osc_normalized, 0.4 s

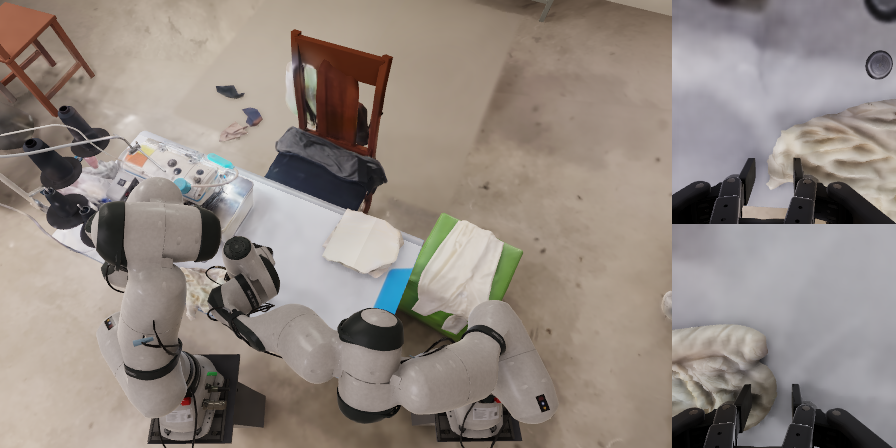R 276 261 24, 3 12 -99, -22 -97 -12, 39. L 332 553 20, -4 -11 -99, -29 -95 12, 38. Camera -145 -40 1288, 46 1 -89, -1 -100 -2

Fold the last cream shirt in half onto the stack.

[-0.005, 0.000, 0.006, 0.004, -0.001, 0.001, 1.00, 0.001, -0.003, -0.008, 0.001, 0.005, -0.001, 1.00]
